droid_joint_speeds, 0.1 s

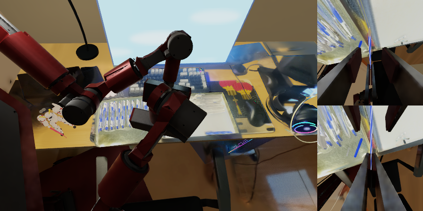R joints 134 -123 -101 -76 -15 121 -27, 382 13 72, 7 8 -99, 75 -66 0, 1. L joints -120 -131 98 -82 2 129 -79, 423 56 71, -32 -36 -88, 75 -66 0, 34. Camera 274 -154 614, 27 43 -86, 88 -47 4

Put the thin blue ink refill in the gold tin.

[0.00, 0.00, 0.00, 0.00, 0.00, 0.00, 0.00, 1.00, 0.01, 0.00, 0.01, -0.03, 0.01, 0.01, 0.01, 0.70]
